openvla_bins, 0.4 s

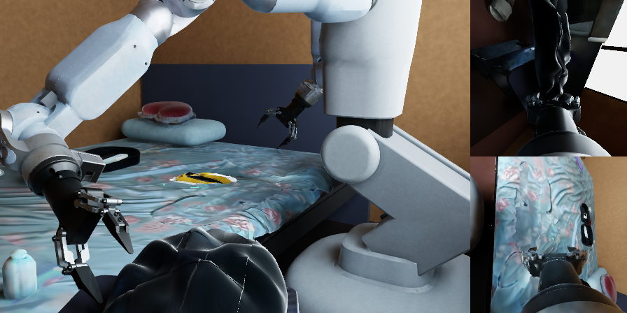R 110 -62 1495, -64 70 31, -65 -71 26, 101. L -144 141 511, 59 60 -54, 53 -80 -30, 80. Camera 433, 0 -98 -21

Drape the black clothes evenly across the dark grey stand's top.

128 128 128 128 128 128 252 88 100 136 130 152 143 202
